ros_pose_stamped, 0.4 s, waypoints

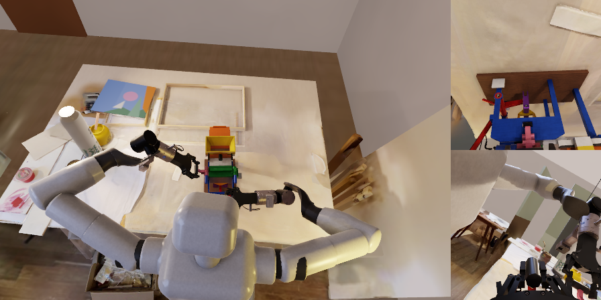R 240 -24 200, -21 95 22, 86 8 50, 19. L 373 95 184, 7 -64 -76, 100 10 1, 56. Camera -195 -36 1152, 57 1 -82, 6 -100 3
right_pose: {position: {x: 0.2400, y: -0.0243, z: 0.2002}, orientation: {x: -0.247, y: -0.575, z: -0.632, w: 0.457}}
right_gripper: {position: 0.0189}
left_pose: {position: {x: 0.3731, y: 0.0946, z: 0.1839}, orientation: {x: 0.633, y: 0.694, z: -0.227, w: 0.257}}
left_gripper: {position: 0.0561}

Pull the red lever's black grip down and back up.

right_pose: {position: {x: 0.2401, y: -0.0242, z: 0.2003}, orientation: {x: -0.247, y: -0.575, z: -0.632, w: 0.456}}
right_gripper: {position: 0.0064}
left_pose: {position: {x: 0.3713, y: 0.1046, z: 0.1942}, orientation: {x: 0.633, y: 0.694, z: -0.227, w: 0.257}}
left_gripper: {position: 0.0564}
